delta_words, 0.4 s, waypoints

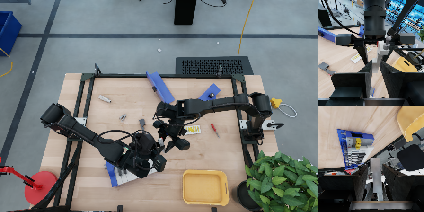R 8 850 188, -41 63 -66, 65 -31 -70, 34. L -4 817 189, 73 52 44, 65 -32 -69, 17. Camera 1013, -1 91 42, 100 2 0

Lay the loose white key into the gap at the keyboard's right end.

R right 4 up 6 away 6 open 2 L right 0 tipaway 0 close 11
